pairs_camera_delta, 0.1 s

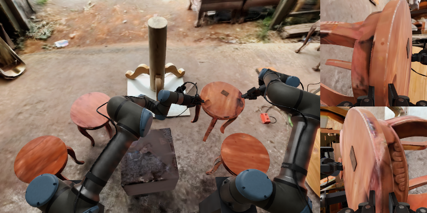R 580 -66 1375, -91 31 29, 41 46 79, 20. L 281 -29 1340, 87 10 48, 45 -56 -70, 21. Camera 1646, 3 -55 -83

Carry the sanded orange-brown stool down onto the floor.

R: position x=+5 y=+8 z=+15 rotation rx=-0.3 ry=-0.2 rz=-0.2 grip=-12 | L: position x=+5 y=+6 z=+15 rotation rx=+0.1 ry=-0.2 rz=-0.1 grip=-13
